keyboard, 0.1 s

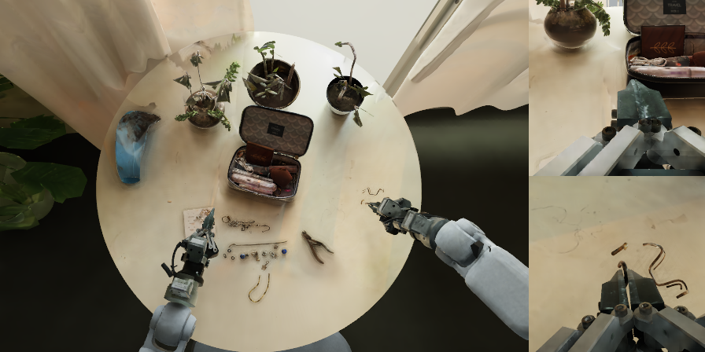R 281 1289 187, -44 81 39, 41 -20 89, 5. L -131 1255 169, 26 27 93, 96 1 -27, 0. Camera 1353, 0 98 20, 100 0 0

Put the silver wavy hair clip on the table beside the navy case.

R> d1 f3 x5
